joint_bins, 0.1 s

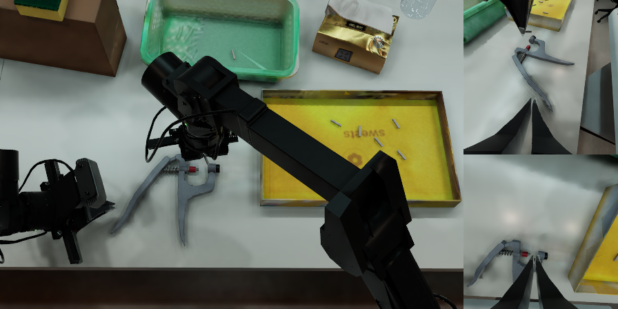R joints 45 138 122 -72 4 36, 346 34 48, 9 1 -100, 17 -99 1, 3. L joints 3 81 30 -17 47 65, 255 188 34, 26 -72 -64, -94 -33 -1, 0. Camera 3 3 850, 39 -2 -92, 0 -100 2

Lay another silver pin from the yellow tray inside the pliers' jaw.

128 128 128 128 128 128 0 128 128 128 128 128 128 0
